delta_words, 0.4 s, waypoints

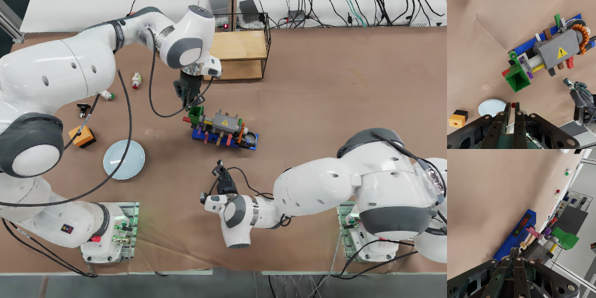R -32 969 278, -21 40 89, -52 -82 24, 0. L -152 797 445, -26 93 -27, 76 2 -65, 8. Camera 1055, -2 94 33, 100 2 0

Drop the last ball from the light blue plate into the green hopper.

R right 0 tipaway 0 close 1 L right 18 down 23 away 10 tipnear 1 cw 1 tipright 1 close 8
